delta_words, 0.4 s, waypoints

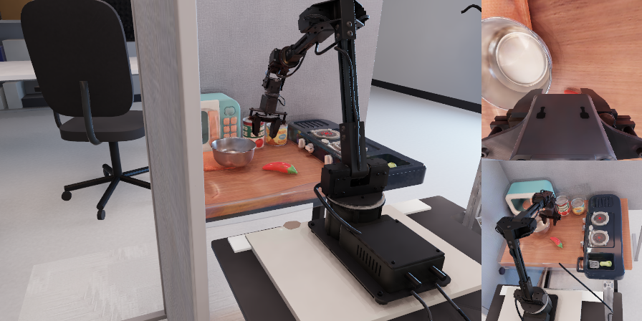R 60 274 859, -18 98 -4, 95 19 25, 36. Camera 366, 0 38 92, 100 0 0

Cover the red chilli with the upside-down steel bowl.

R left 15 down 8 away 7 tipnear 1 cw 6 tipleft 1 close 3
